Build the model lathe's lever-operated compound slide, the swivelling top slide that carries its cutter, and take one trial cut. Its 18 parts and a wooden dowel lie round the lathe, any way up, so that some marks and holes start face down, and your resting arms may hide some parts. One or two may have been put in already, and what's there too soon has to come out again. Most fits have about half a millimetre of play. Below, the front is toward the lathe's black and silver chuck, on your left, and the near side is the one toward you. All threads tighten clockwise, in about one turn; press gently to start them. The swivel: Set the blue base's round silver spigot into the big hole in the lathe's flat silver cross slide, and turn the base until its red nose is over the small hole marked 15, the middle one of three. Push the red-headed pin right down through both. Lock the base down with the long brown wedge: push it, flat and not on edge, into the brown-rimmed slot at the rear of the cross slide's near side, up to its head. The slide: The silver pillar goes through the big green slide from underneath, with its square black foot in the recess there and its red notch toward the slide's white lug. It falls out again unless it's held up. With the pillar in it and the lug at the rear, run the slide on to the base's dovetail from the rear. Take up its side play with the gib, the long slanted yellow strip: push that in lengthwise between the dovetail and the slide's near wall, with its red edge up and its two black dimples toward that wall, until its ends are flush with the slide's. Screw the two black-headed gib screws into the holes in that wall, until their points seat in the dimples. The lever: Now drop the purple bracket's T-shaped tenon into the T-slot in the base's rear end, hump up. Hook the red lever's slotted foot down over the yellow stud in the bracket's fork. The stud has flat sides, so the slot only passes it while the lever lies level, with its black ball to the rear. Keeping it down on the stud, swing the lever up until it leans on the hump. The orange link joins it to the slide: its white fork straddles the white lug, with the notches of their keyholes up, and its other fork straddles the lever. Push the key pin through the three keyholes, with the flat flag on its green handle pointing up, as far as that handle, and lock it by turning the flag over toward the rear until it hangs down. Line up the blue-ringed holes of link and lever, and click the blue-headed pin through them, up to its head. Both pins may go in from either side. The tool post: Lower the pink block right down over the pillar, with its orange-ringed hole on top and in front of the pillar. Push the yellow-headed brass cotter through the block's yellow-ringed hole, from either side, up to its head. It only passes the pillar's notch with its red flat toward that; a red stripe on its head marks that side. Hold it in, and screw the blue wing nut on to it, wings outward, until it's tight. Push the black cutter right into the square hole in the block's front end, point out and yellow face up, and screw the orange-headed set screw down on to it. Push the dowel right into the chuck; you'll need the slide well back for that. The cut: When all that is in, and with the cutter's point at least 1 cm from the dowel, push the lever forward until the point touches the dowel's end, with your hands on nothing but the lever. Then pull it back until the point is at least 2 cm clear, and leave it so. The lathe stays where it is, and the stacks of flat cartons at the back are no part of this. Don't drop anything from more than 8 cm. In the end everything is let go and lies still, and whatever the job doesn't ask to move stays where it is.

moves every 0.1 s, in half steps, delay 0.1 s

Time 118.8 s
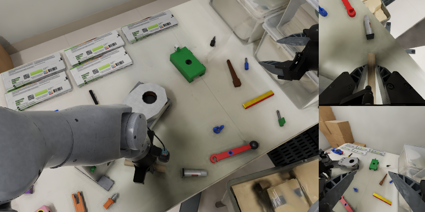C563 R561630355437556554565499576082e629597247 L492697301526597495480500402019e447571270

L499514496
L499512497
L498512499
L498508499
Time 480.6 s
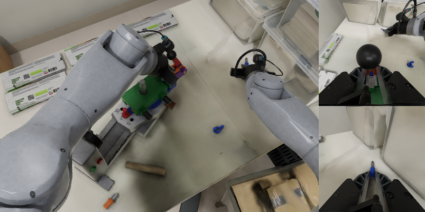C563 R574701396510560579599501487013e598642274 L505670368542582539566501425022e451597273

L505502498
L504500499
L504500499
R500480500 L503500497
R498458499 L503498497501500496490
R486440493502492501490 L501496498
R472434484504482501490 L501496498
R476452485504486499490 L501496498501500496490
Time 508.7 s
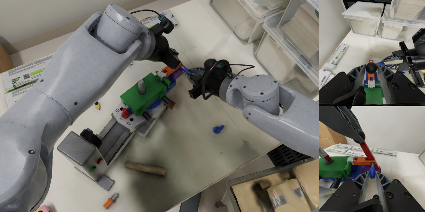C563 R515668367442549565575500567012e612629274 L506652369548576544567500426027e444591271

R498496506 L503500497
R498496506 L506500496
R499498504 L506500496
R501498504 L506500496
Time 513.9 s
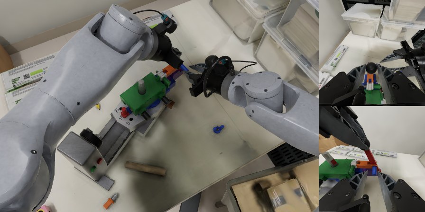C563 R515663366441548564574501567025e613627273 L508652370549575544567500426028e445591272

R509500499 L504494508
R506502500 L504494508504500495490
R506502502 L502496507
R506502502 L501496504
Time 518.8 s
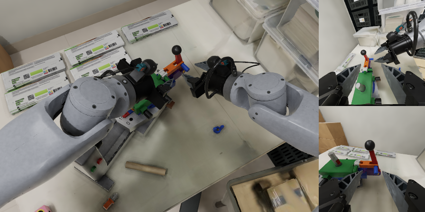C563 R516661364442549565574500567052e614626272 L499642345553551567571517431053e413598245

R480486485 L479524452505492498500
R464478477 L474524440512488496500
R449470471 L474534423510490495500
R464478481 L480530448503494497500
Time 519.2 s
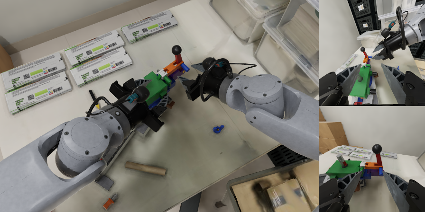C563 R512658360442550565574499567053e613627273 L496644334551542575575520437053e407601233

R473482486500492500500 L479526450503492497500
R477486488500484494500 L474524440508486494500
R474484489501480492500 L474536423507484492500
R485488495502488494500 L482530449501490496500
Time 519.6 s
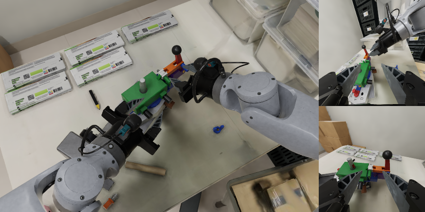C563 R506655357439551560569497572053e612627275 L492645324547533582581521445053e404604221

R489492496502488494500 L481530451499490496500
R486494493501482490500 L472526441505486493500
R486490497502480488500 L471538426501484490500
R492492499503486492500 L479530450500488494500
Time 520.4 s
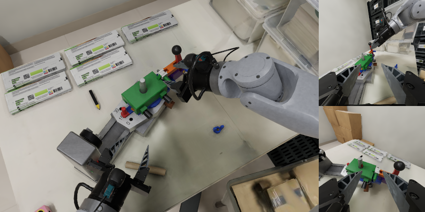C563 R501651353433558546549488586053e612619285 L483651303533520592592514464053e403607200

R493490502503488492500 L476532453494488494500
R489492496501480490500e494474530 L464530445498480493500
R487484500504478489500e493472533 L460542433494476492500
R489482502504478489500 L459542435493476489500
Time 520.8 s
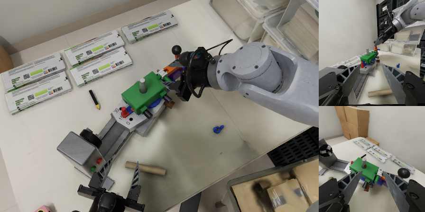C563 R499650352431562538537484592053e611615289 L476654294523517596597508475053e404606192

R485480501504478489500 L456542438491476490500
R486482504504480489500 L460540446490478492500
R484480503503478491500 L456538449490476492500
R483480500503476491500 L453540447490474492500
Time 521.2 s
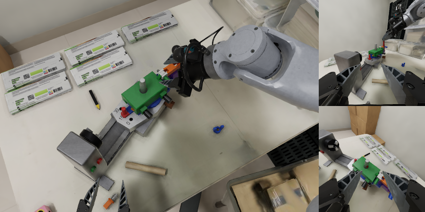C563 R497648351432568528519480596053e608613295 L468659284507519598600499493053e405605186

R485480501503480491500 L459538454489478496500
R484478503503480491500 L456538457487478495500
R482478502502476488500 L447538456487474495500
R484480503503480491500 L456534461488478498500
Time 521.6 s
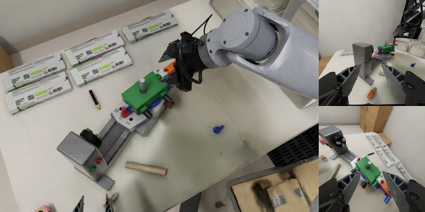C563 R495645351434573518502477597053e604611301 L458665276491524597599494511053e406605183

R484476503505480493500 L457534464486480497500
R485478499502474488500 L445538462484474497500
R487480502503480491500 L456532470488480498500
R484476503503480491500 L459532471485480499500
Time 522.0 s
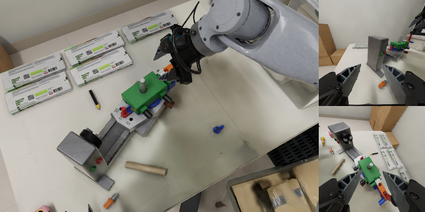C563 R492642351438578509484476596053e598608307 L448670270475532592595492529053e406604181

R487478500502474488500 L445536464483474500500
R485478501503480492500 L459528471487480500500
R489478500503480491500 L457528472487480500500
R495480496503474486500 L449534470483476500500
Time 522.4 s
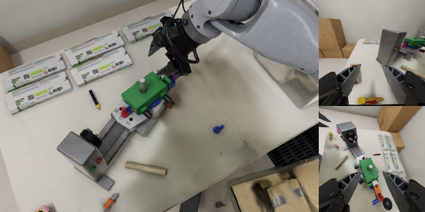C563 R491639350444583501468476592053e592605311 L438676265462540583589493545053e406604181

R494478498503480491500e476464519 L458528475487482502500
R500482500503484492500e487466512 L467526486490488503500
R510488501503484492500 L469532491490490503500
R508490501502486494500 L477528498493492502500
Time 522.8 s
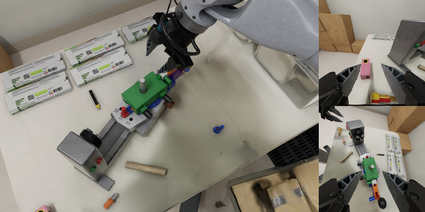C563 R491636350450587495453478585053e588599315 L429682260451547573582498557053e406604181

R505494498502490494500 L485522501496496501500
R504496499502492494500e498472506 L489520500496496501500e503510497
R503496499499492496500e499470504 L492518499e504512495
R505494504 L499516496
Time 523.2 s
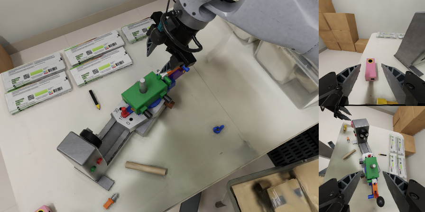C563 R492635349454589492446479581053e586596316 L425685261447548570579499561053e406605182

R506494500501494496500 L504512495
R510496497502488494500 L505508498
R509496499502488494500e494472504 L505506498
R509496499500488494500e494468504 L505506498
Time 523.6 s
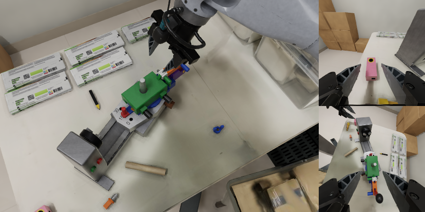C563 R494634349457590490440480578053e586593316 L424686260447548569579500561053e407605182

R512494502503488492500 L505506498
R506492500502492494500 L505506498
L505506498
Re500488500 L505506498
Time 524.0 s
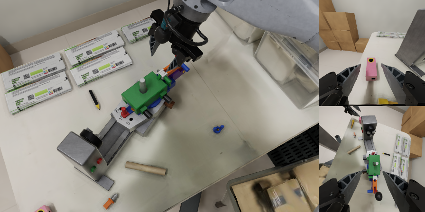C563 R495633348462592488435482574053e585589317 L424686260447548569579500561053e407606182

Re502488501 L505506498
L503504499
hold
hold
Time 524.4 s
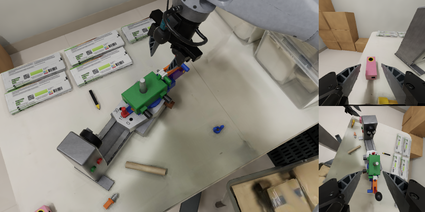C563 R495633348462592488434482573053e585588317 L425686260447549569579500561053e407606182

hold
L493514508
L486526516
L488518515
L490514516
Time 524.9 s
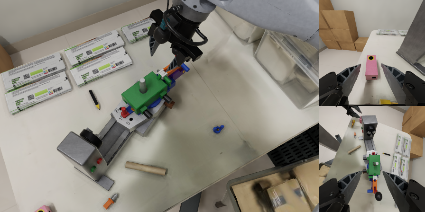C563 R495633348462592488434482573053e585588317 L423690261447550569580501560053e407607183

L491516514
L490514516
L492512512
L494510511
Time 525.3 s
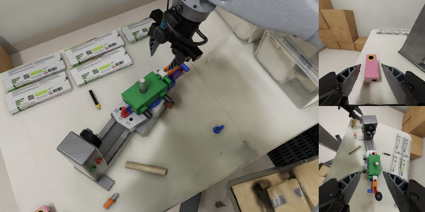C563 R495633348462592488434482573053e585588317 L422693263447549569580501560053e407609185

L495508509
L497504508
L495502507
L495504507
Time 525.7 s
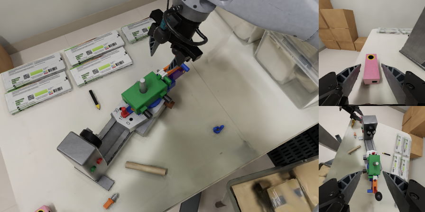C563 R495633348462592488434482573053e585588317 L421695264447549569580501560053e407611186

L495506509
L495506509
L497502508500498500460
L499498504500498500460
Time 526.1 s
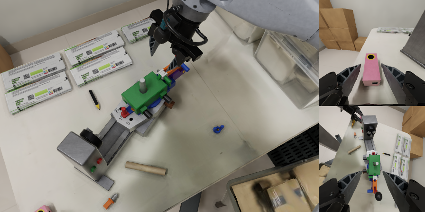C563 R495633348462592488434482573053e585588317 L420697265447550569580501561047e407611187

L499496504500500500460e503502492
L499496502500500500467
L497498497500498500467
L495498496499498502467
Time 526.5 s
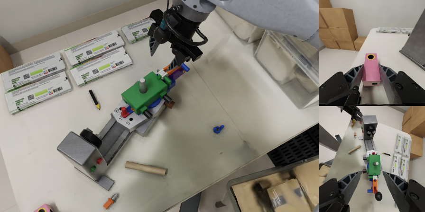C563 R495633348462592488434482573053e585588317 L421697266448550569580500560034e407612186

L494498498
L496496501
L496496501
L496496501
L496496501
L496498501
L496498501
hold
L496498501
L496498501
L498498499
hold
L498478499
L498456499
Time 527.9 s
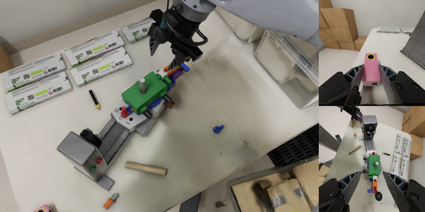C563 R495633348462592488434482573053e585588317 L421696266447550569579501561034e407612186

L508438501501508509490
L522434503501516515490
L539444503501522522490
L547452504500524525490
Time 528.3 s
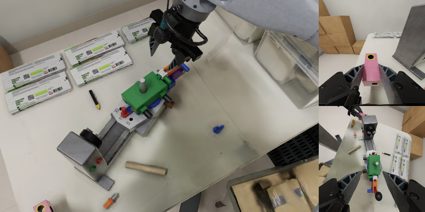C563 R495633348462592488434482573053e585588317 L425684268450545574584507553034e407608183

L556462503498524525490
L563464507500526523490
L569468509501526522490
L567468509500524523490
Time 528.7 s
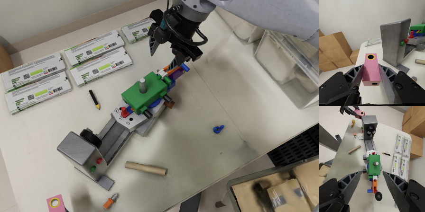C563 R495633348462592488434482573053e585588317 L436675269456535583590525537034e407609183

L566468510502524524490
L568470513502524524490e511528498
L566470519502524526490e512528496
L562470522502524526490
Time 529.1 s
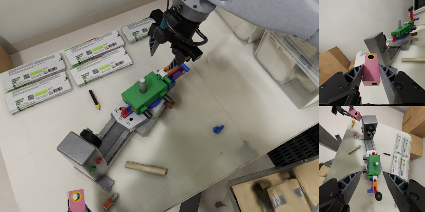C563 R495633348462592488434482573053e585588317 L449668272466526590588543521034e408614184

L560470529504522525490
L556470534504522525490
L554470540505522527490
L550468545505522529490
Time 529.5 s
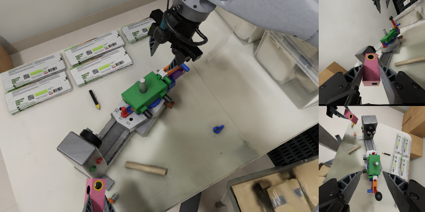C563 R495633348462592488434482573053e585588317 L460662278476519595580560508034e410619187

L548470551505522529490e507522522
L543470553507520528490e507520523
L536474555507518528490
L535474559507520530490
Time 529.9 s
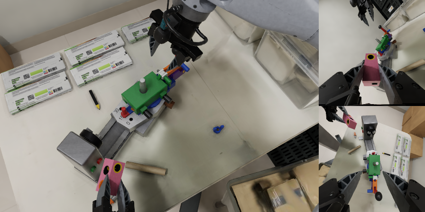C563 R495633348462592488434482573053e585588317 L470658288488513598565576498034e410622193

L529472563508520530490
L528472565508518530490
L526476564508518530490
L526476566510518531490
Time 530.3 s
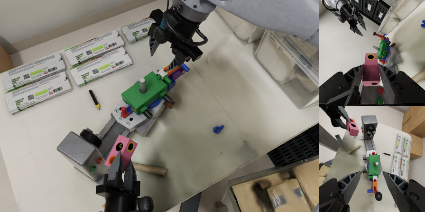C563 R495633348462592488434482573053e585588317 L475653300500508600545589493034e410623202

L521478567510518533490
L523478567510518533490
L523476567510516533490
L524478565510516533490
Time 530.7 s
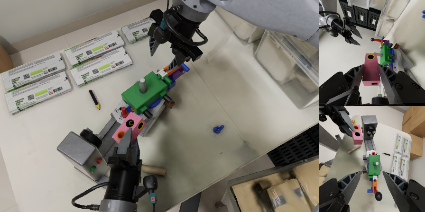C563 R495633348462592488434482573053e585588317 L480650314511504599522597494034e408620215

L526478566512518534490
L523478567512516534490
L524478565512516532490
L525480557512514527490
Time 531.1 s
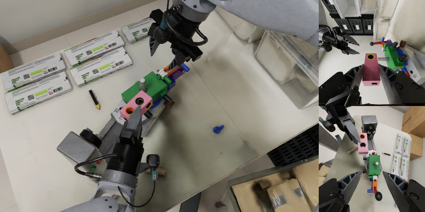C563 R495633348462592488434482573053e585588317 L484647327522501598498600499034e409614227

L517488542508510520490
L516492533504508512490
L514496528503504510490e509502518
L514494526502504507490e510506514
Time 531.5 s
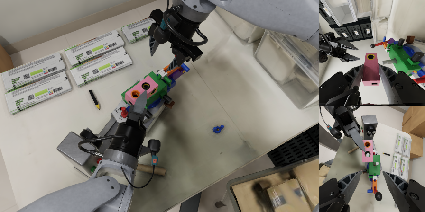C563 R495633348462592488434482573053e585588317 L486645336527500596485599504034e410610235

L512496521501502503490
L509494516503502503490
L510494514
L508496513
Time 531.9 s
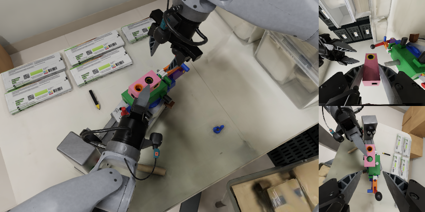C563 R495633348462592488434482573053e585588317 L488645339528500596482598505034e412610237

L509496512501502503490
L507496509
L507496509501504503490
L507498509
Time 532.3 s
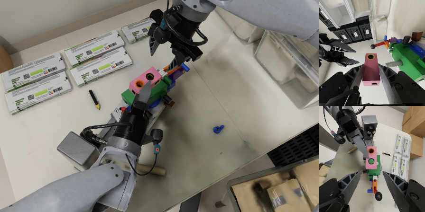C563 R495633348462592488434482573053e585588317 L489644342529500596481598506034e413610239

L504496506
L506498500
L506498500
L506498500
L506498500
L504498499
L504498499
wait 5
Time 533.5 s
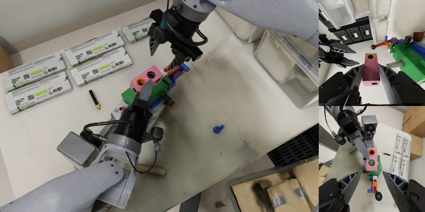C563 R495633348462592488434482573053e585588317 L489644342530500595480598506034e413610240

hold
R495512485501500503500
R488524475505500504500
R492522474
R494522487
R491524497e497490501
